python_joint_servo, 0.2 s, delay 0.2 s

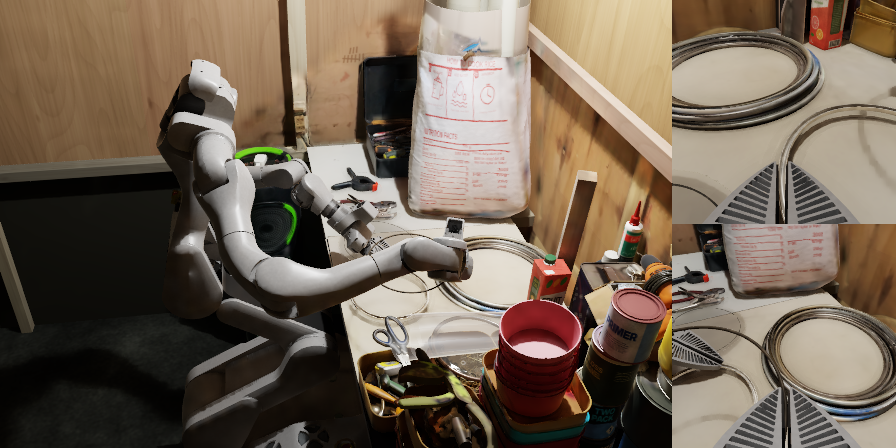R joints -44 -70 -19 -98 37 -30 67, 408 -217 200, 29 72 -63, 93 -37 0, 4. L joints 87 24 23 -137 -21 55 9, 330 6 29, 71 -41 -57, -49 -87 0, 7. Base. Camera -46 -1510 1237, 11 82 -56, 99 -13 0
right.servo_j([-0.771, -1.219, -0.333, -1.703, 0.644, -0.519, 1.175])
right.gripper.move(0.004)
left.servo_j([1.519, 0.422, 0.397, -2.390, -0.364, 0.958, 0.160])
left.gripper.move(0.007)
base.move(0.000, 0.000, 0.000)

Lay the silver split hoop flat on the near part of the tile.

right.gripper.move(0.000)
left.servo_j([1.514, 0.421, 0.401, -2.365, -0.359, 0.950, 0.157])
left.gripper.move(0.000)
base.move(0.000, 0.000, 0.001)
